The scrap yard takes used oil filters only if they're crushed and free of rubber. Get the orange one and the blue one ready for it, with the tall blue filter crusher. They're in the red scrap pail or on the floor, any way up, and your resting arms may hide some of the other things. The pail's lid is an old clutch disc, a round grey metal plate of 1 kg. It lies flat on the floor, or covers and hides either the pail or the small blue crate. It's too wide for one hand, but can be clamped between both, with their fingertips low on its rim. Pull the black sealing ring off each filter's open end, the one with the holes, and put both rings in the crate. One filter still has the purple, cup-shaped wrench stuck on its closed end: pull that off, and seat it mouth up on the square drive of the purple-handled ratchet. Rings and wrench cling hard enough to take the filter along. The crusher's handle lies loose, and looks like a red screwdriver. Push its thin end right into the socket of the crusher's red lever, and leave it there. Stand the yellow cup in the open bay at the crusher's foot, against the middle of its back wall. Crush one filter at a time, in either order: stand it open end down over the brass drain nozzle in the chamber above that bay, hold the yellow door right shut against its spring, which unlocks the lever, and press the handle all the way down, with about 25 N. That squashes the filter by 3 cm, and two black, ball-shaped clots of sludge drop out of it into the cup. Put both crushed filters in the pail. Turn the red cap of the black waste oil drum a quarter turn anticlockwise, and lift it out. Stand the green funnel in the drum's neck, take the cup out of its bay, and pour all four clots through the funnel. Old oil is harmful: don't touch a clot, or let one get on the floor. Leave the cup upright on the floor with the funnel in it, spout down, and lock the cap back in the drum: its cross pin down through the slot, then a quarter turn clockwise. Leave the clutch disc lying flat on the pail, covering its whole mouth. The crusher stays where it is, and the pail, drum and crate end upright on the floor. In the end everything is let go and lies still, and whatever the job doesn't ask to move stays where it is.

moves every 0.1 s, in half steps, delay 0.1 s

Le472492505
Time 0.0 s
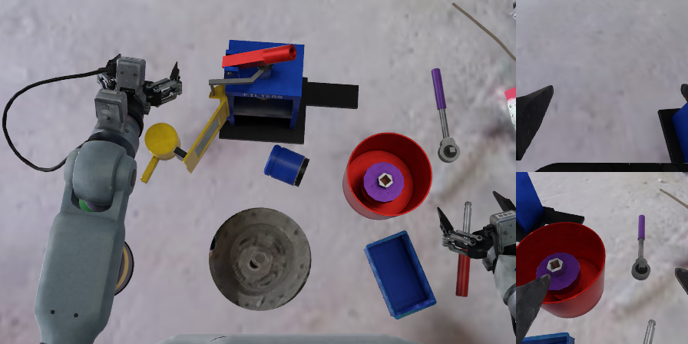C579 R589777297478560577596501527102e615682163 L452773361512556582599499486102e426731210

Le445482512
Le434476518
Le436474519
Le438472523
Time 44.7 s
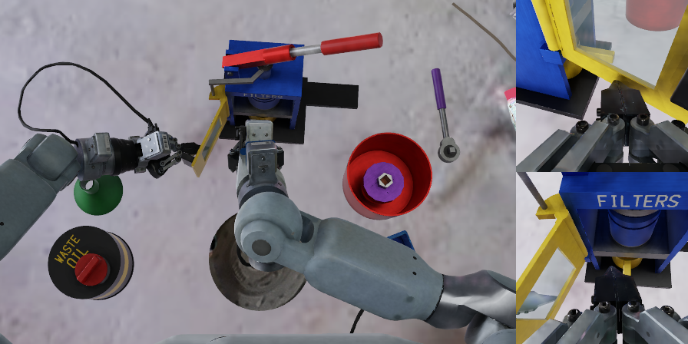C579 R496772329488572568599508509000e587729242 L480803324586546523526501403000e391704250

R481362514513486509500 L597492485500480496500
R489360523517484508500 L593488508500480496500
R491360527519484508500 L589486522500480496500
R506368540521482506500 L578482546504478496500
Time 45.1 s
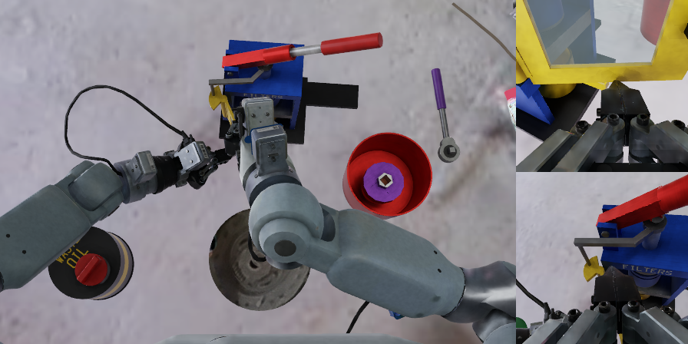C579 R493745333477564573597512521000e592725248 L496804326581547537542499409000e394708246

R516372549523478503500e572438566 L567484559504478498500
R556418572526482495500e609410558 L548484565502480498500
R585454589527482487500 L532484569504482498500
R612490582519492474500 L513486561504486500500
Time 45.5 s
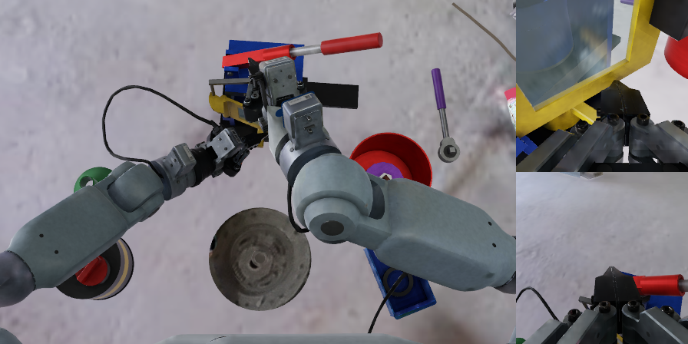C579 R501728346465552578593505538000e607712256 L507804335575546548554499416000e400713247

R623494575514504466500 L504486550504492500500
R619492557512512460500e545436523 L496488535
R622488547513518454500e532442531 L495488525
R591486524513518458500 L492490521
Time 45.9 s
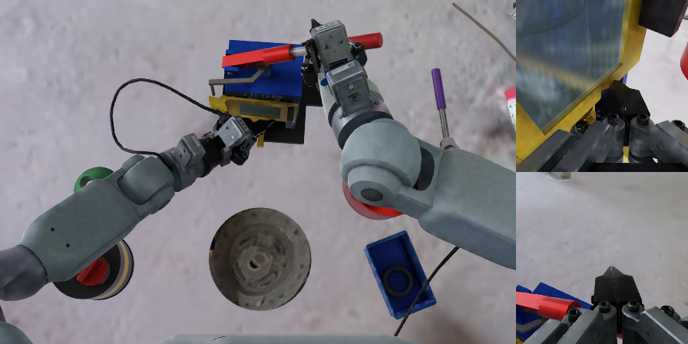C579 R527725358487551585592475529000e618700259 L508803339574545550556499417000e402715248

R565488507514518466500 L492490521
R534496498510510479500e498484522 L492490521
R517502494505506487500e505474526 L492490521
R512498499503504492500 L492490521
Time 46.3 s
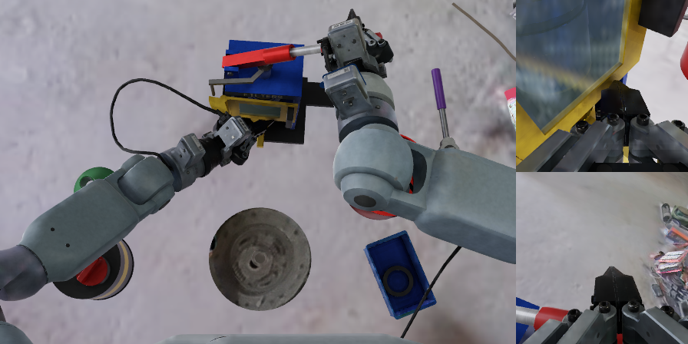C579 R537723359504545589589457518000e619697262 L508803339574545550556499417000e402715248

R500500500 L492490521
L492490521
L492490521
L492490521
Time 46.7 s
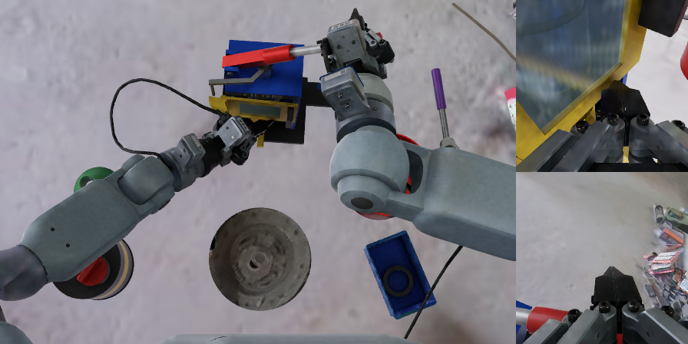C579 R537723359505545589588456517000e620695262 L508803339574545550556499417000e402715248

L492490521
L492490521
L492490521
R514524498499500506500 L492490521
R528546499499500512500 L492490521
R544572497501500524500 L492490521
R543584493500500536500e553470436 L492490521
R547600489498502536500e543478437 L492490521
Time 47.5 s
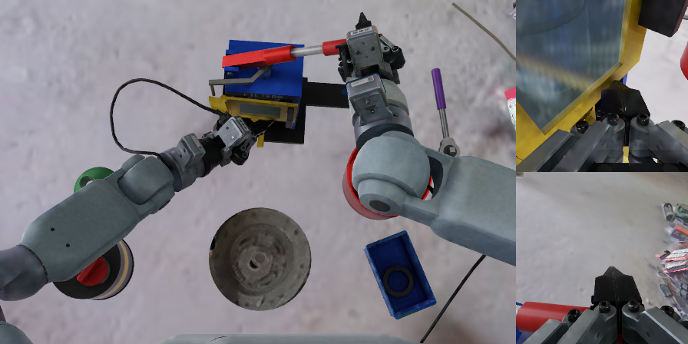C579 R542733360495543590595474517000e626692255 L508803339574545550556499417000e402715248

R541604489498500536500 L492490521
R535612490496500537500 L492490521
R536630484492502535500 L492490521
R539652475487502530500 L492490521
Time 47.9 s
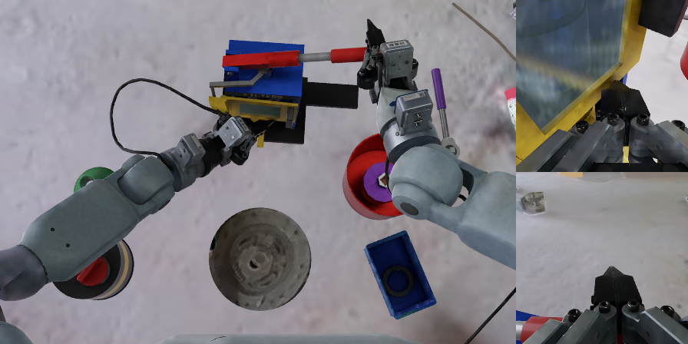C579 R544743363480531593598505519000e631691246 L508803339574545550556499417000e402715248

R535658470485502528500e488542461 L492490521
R525646471487502524500e480546466 L492490521
R517634470486502522500 L492490521
R511616471486502516500 L492490521
